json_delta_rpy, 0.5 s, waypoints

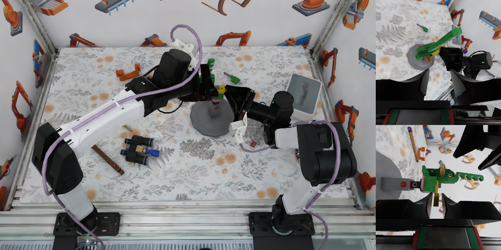R 389 -142 184, 41 91 -3, 0 3 100, 26. L 341 -66 251, 59 -62 -52, -35 -78 52, 59. Camera -177 -3 948, 50 -1 -87, 0 -100 1

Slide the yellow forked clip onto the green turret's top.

{"right": {"position": {"x": 2.0, "y": -14.0, "z": 0.0}, "rotation": {"roll": -0.1, "pitch": 0.0, "yaw": -2.3}, "grip": 0.30}, "left": {"position": {"x": -0.3, "y": -0.5, "z": 0.1}, "rotation": {"roll": 0.0, "pitch": 0.1, "yaw": 0.2}, "grip": 0.65}}
